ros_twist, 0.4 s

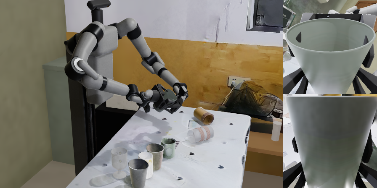R 448 -17 251, 47 83 -29, -65 55 52, 70. L 415 -25 220, -34 -92 18, -71 38 59, 66. Base. Camera 997 -1533 857, -40 85 -34, 91 42 0

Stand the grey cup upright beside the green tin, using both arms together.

right_twist: {linear: {x: 0.038, y: 0.007, z: 0.010}, angular: {x: 0.03, y: -0.67, z: 0.01}}
right_gripper: {position: 0.063}
left_twist: {linear: {x: 0.064, y: 0.009, z: -0.008}, angular: {x: 0.04, y: -0.69, z: 0.01}}
left_gripper: {position: 0.059}
cmd_vel: {linear: {x: 0.000, y: 0.000}, angular: {z: 0.000}}
